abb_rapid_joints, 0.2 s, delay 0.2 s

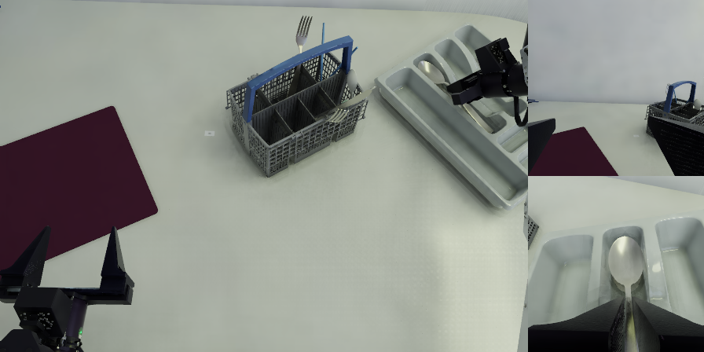R joints -14 159 147 -49 -32 -37, 623 -353 53, 50 41 -77, 54 -84 -9, 7. L joints 2 0 1 -1 1 -2, 242 290 214, 100 -2 -3, -2 -100 4, 88. Camera 13 50 833, 46 -2 -89, -1 -100 2
T_ROB_R: MoveAbsJ [-13.9,159.4,147.0,-48.6,-31.7,-36.7], vmax, fine, tool0;
T_ROB_R: g_MoveTo 7.1;
T_ROB_L: MoveAbsJ [1.6,0.1,0.6,-1.1,1.2,-1.8], vmax, fine, tool0;
T_ROB_L: g_MoveTo 87.8;

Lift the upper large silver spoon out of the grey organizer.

T_ROB_R: MoveAbsJ [-13.2,151.9,138.4,-44.3,-28.3,-38.2], vmax, fine, tool0;
T_ROB_R: g_MoveTo 0.0;
